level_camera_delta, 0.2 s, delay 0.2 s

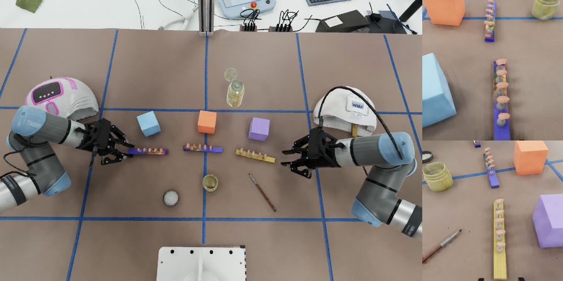R 263 737 210, -59 80 14, 24 0 97, 38. L -275 779 246, 60 80 -1, -2 0 -100, 35. Camera 796, 2 94 35, 100 -2 0

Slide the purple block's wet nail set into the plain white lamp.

R481526505500500500499 L485485501500498500499
